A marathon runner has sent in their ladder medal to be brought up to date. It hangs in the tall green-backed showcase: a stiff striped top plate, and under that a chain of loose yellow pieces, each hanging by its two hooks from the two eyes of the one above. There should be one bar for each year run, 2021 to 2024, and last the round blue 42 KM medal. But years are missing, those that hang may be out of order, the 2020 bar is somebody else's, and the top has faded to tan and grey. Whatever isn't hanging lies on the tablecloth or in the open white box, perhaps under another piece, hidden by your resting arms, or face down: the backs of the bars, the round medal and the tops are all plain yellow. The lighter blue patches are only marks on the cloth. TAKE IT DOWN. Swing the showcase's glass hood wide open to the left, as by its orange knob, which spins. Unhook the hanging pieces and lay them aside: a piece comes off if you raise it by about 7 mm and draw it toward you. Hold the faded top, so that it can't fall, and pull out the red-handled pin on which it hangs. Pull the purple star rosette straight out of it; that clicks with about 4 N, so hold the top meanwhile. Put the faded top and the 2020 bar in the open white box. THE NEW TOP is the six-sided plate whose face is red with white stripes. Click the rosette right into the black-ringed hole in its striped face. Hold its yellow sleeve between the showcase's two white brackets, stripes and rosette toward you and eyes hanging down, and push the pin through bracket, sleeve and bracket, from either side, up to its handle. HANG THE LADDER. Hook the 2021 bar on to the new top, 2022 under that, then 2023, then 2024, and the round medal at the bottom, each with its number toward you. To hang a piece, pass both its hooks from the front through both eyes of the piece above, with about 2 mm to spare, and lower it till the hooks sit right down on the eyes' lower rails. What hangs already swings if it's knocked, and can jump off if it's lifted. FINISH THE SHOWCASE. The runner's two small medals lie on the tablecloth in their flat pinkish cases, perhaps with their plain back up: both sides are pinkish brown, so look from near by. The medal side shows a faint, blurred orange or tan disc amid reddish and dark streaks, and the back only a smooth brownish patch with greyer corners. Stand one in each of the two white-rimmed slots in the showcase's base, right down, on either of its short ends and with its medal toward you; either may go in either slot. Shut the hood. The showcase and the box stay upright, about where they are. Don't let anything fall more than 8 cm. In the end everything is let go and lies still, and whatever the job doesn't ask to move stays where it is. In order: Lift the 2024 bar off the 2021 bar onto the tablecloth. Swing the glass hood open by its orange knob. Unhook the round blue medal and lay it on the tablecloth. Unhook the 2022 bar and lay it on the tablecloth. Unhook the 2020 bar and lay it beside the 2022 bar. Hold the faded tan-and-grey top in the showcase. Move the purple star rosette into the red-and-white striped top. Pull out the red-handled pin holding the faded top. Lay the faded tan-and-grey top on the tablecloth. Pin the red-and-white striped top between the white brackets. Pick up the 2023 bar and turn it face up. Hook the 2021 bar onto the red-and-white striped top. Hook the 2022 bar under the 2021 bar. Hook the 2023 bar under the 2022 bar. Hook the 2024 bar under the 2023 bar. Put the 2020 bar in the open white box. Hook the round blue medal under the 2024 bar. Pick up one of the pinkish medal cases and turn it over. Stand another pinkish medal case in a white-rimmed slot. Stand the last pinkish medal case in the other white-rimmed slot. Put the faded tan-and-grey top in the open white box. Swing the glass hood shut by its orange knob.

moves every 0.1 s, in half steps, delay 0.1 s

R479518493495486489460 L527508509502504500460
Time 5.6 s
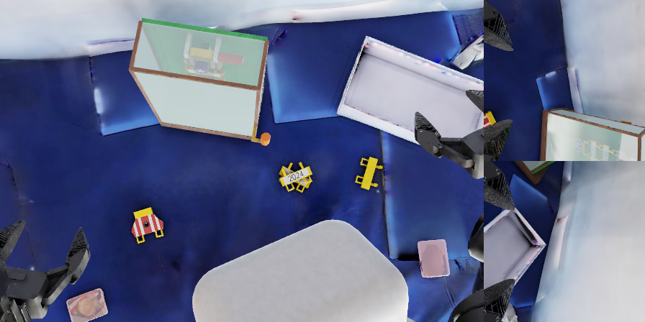C580 R583726316469558575592499539093e587717197 L421728265512559580599498487093e447687138

R458538485491474479460 L554516517504508499460
R431564473484456470460 L597526528506514497460e469470488
R412580465478444463463 L620534535506518497467e447472491
R406584460478436463477 L639542532505522495483
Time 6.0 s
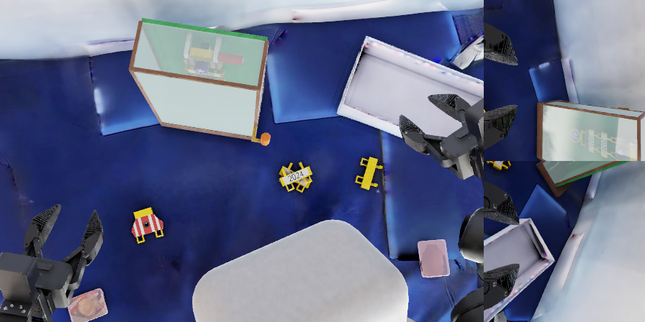C580 R573734313464569563580488559051e598712198 L433731270515555582598500482053e445685137

R405582456480432467487 L637540534509520495492
R411576456482432469495 L637536535509520495500e452528532
R411574456483430474500 L635536533509520495500e454542543
R415568457484426480500 L607526528506516497500
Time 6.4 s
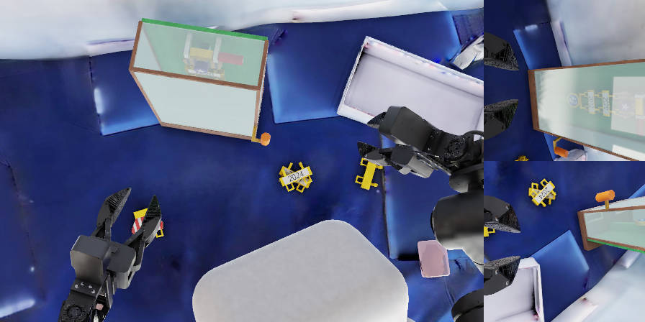C580 R554750304459585533539484591034e617704213 L458738278526550583595501469041e436687141

R419566455482426484500 L580522518505512495500
R424562460483430490500 L541510511502506498500
R424558462485430494500 L514506502
R445544471486446496500
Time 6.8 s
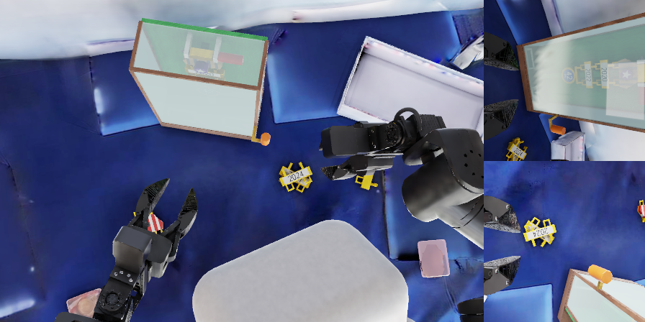C580 R536763294458591499485494599034e619700232 L471742281533547582593500463041e433693146

R460530483492462499500
R481514494496482499500
R494506497
hold
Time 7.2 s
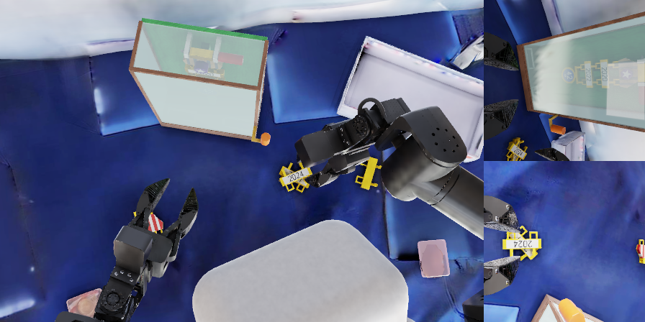C580 R529769291461591485463499593034e614702241 L471742281533547582593500463041e433694146

hold
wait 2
R492524497500498500500 L525500511498504502500
R485548494498496500500 L550500522494510503500
R487556492 L574492534494516503500
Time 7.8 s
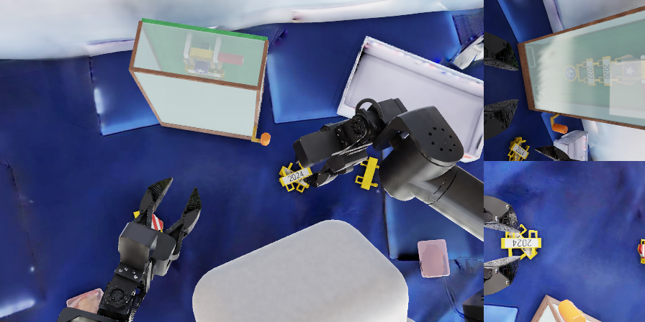C580 R528772290461591484462500593034e613703241 L474743282533550580592500461041e433697149

R492550497 L584490541494518503500
R498536498 L591490542494518503500
R501526496 L591488544494518503500
R500514500 L591490544494518503500
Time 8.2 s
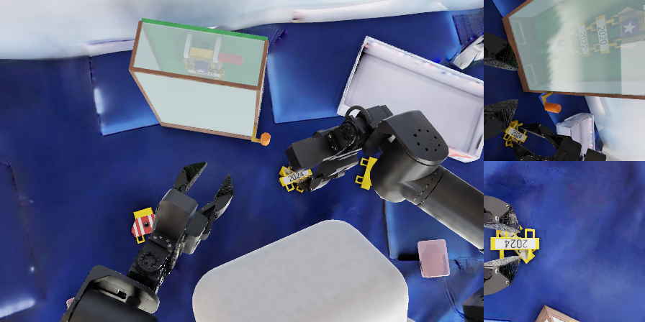C580 R527780290461591483461500592034e610705241 L490744289540557572587501451041e433710168

R500506500 L587492543494516503500
L573502542496512501500
L561512542498508500500
L542526536
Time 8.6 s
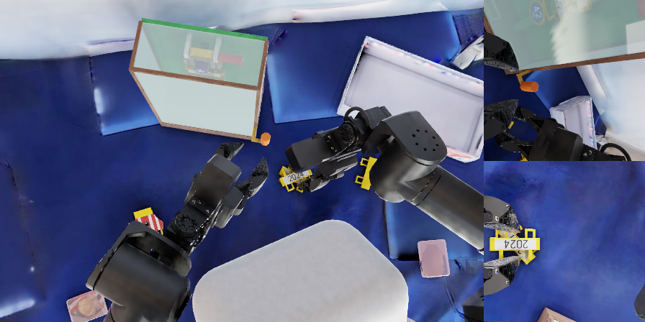C580 R527782290461591483461501592034e610705240 L505744297545561565582500443041e439719189

L532530534
L523526529
L519522523e501502526
L510510513e496500518
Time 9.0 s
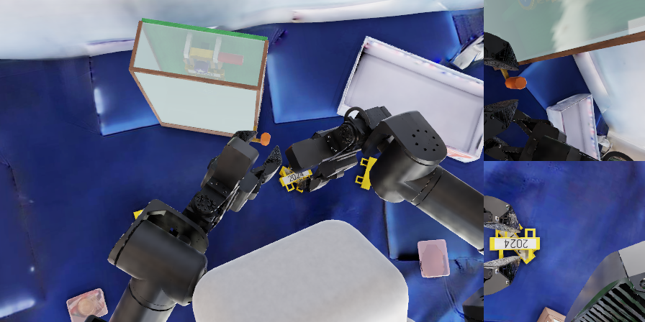C580 R527782290461591483461500592034e610705240 L511749303546561564581500442041e442721195

L501506504
hold
hold
hold
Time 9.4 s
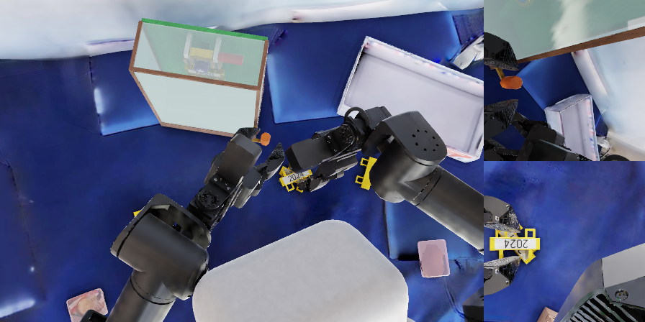C580 R527782290461591483461500592034e610705240 L512750304546561564581500442041e442721197

R500500500500500502474 L498502500500500500473
R500500500500500502474 L496502501500500500473
R502498500500500500482 L494500497500500500480
R502498500500500500491 L493500491500500500492
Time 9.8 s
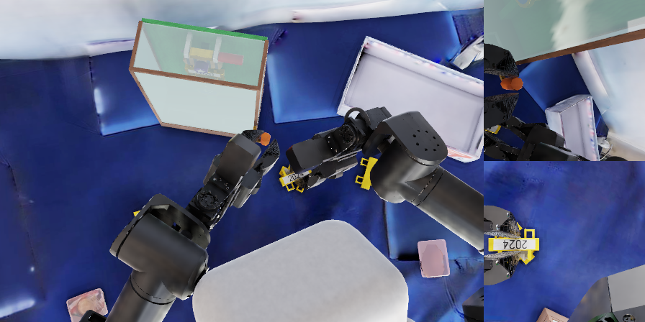C580 R526782290461590483461500592018e610705240 L511750304546561564581500442020e441721197

R500498500500500500491 L487500478
R500498500500500500491 L478500469e471492472
L465500457498498500500
L454500450498496500506
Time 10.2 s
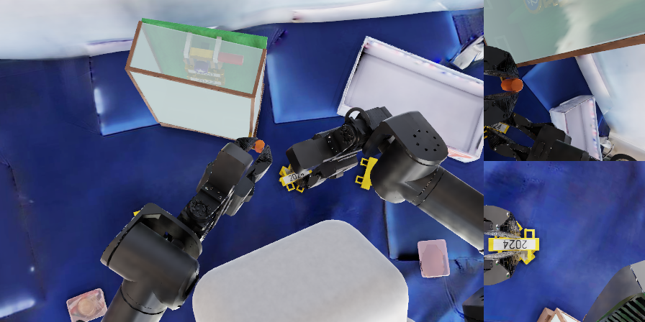C580 R527782290461590483461500592018e610705240 L507750300545561565582500442018e437719192

L444500447
L436500446500496500500
L430500449
L425500452500496500500
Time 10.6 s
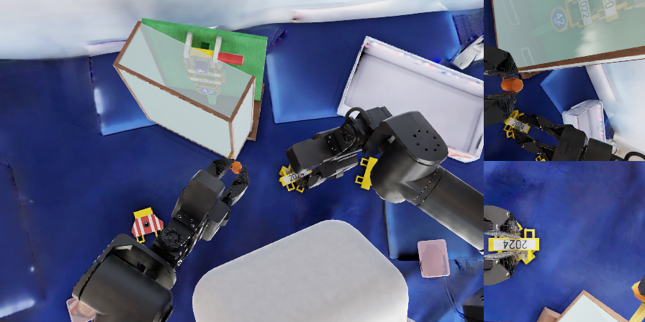C580 R527782290461590483461500592018e610705240 L496750290544561566583500444018e429713178

R500476500 L422502460
R500452500 L420502464498496500500
R475442487502506500490 L415502469
R453444470502514500490 L414502475500496502500
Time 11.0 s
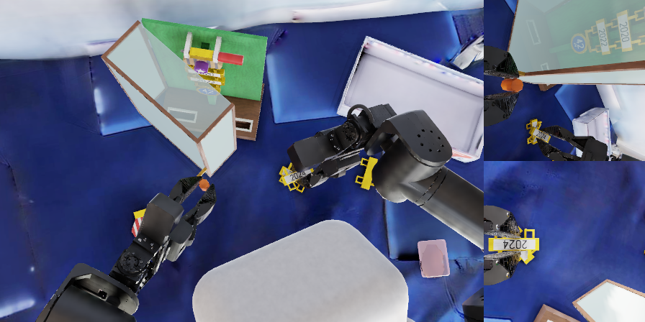C580 R527776289461591484463501593018e610705240 L480750282543561567584500446018e421703164

R419472441502518502490 L411502483
R403502425500522502490 L411502487
R401522419498522504490 L408502494
R412532428499520504490 L409502501
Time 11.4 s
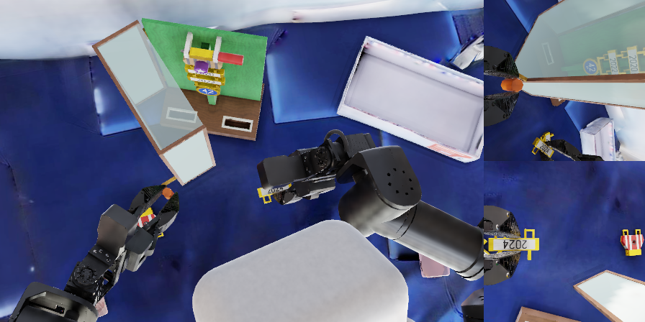C580 R512772280460591492479499598018e603711236 L464750279542561567585500447018e417693156

R451548455498510502490 L408502507
R481560477 L406502512e477484503
R502548498 L407502520e474490513
R500528498 L406502526
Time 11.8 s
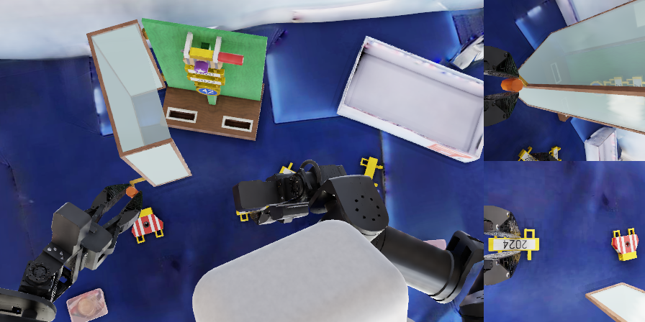C580 R504781273458591494485500599018e596716229 L447750280543561567584499446018e414689155

R498512500 L409502533
R498504500 L410500539
L418500544
L421500548
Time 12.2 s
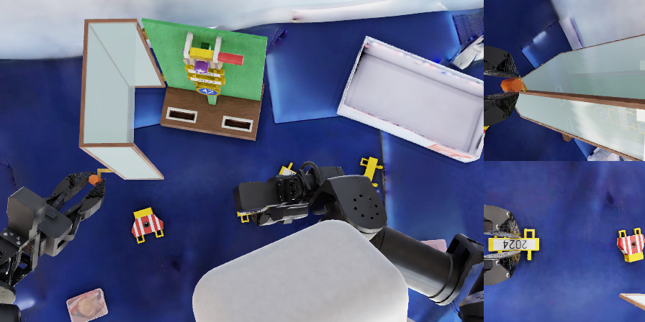C580 R504784273458591494486500599018e596716228 L430750287542561567585500447018e408690161

L429500551
L432500556
L438500561
L441500565500502500500
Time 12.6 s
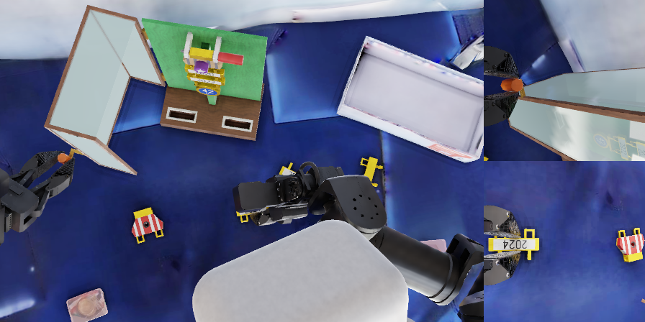C580 R504784273458591494485500599018e595716228 L416750297542561567585500447018e402691171

L447500568500504500500
L453500571500504500500
L458500575500506500500
L464500578500508500500
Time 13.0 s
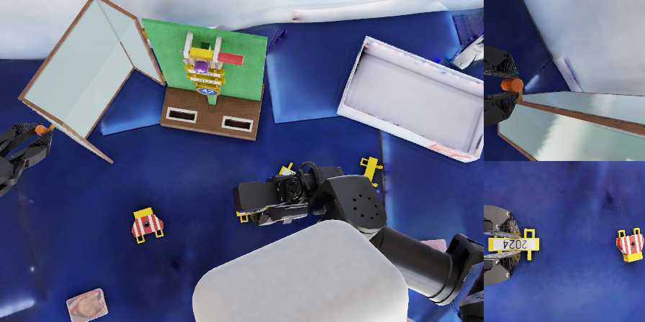C580 R504784273458591494485500599018e595716228 L405750311544561566583500445018e396691187

L470500575500508500500
L477500574500508500500
L483500566500508500500
L488500559500506500500
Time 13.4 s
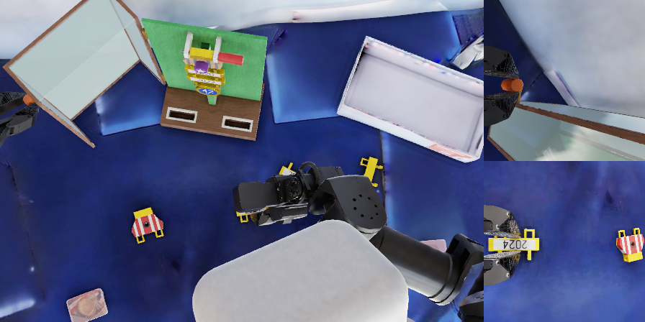C580 R504784273458591494485500599018e595716228 L399750325548562563580500439018e395691204

L494500548500506500500
L497500540
L499500526
L500500516500502498500
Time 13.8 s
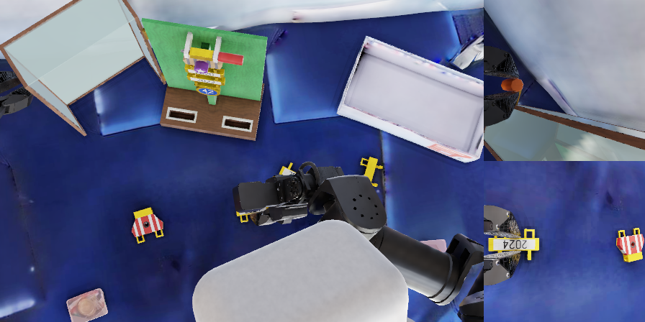C580 R504784273458591494485500599018e595716228 L398750334550562561577500437018e397692215

L501500508
L501500506
hold
hold
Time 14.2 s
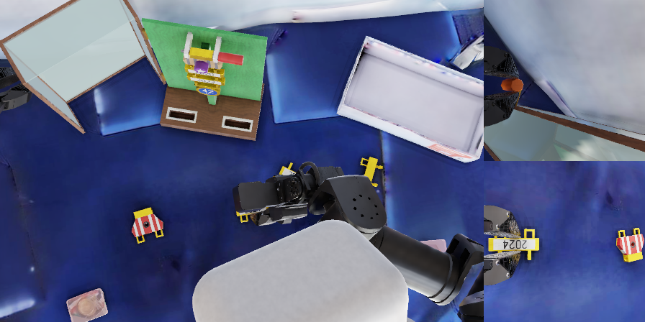C580 R504784273458591494485500599018e595716228 L398750335551562560577500436018e397692218

hold
R500500500500500500515 L502500500500500500514
R500500500500500500515 L502500500500500500513
R500500500500500500512 L502500500500500500511
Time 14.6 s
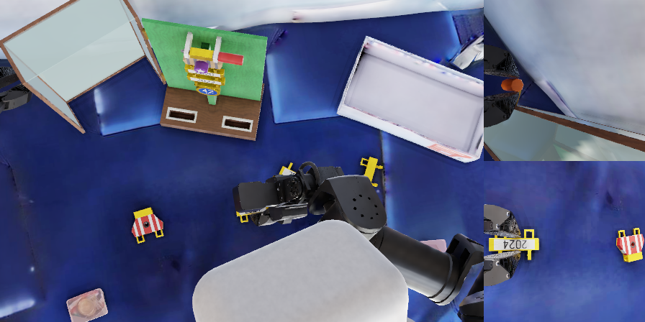C580 R503784273458591494485500599023e595716228 L398750335551562560577500436023e397692218

R500500500500500500505
hold
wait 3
R500474500 L488484486
R500448500 L475470471
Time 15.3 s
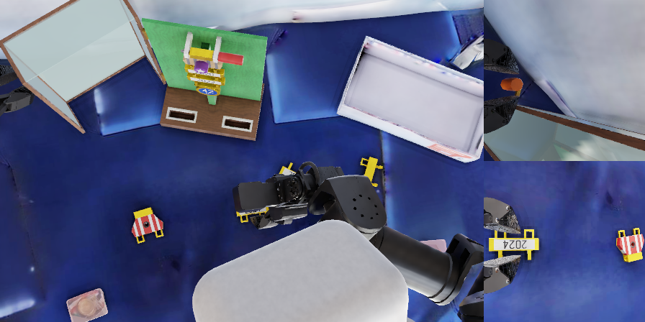C580 R504783272458591493485500599031e595716229 L398750335551562560577500436031e397691216

R499436504 L465448441502498500500
R499440504 L466434419504496501500
R499466504 L514452407508492501500
R499488504 L564472405510490497500
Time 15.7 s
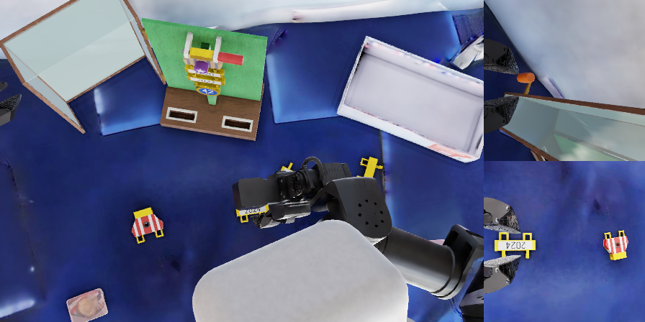C580 R503772272458590494485500599031e596715232 L394739323549559564579501439031e393687202

L599490400511492493500
L598488408513488494500
L605488417515486492500
L610490425517484492500
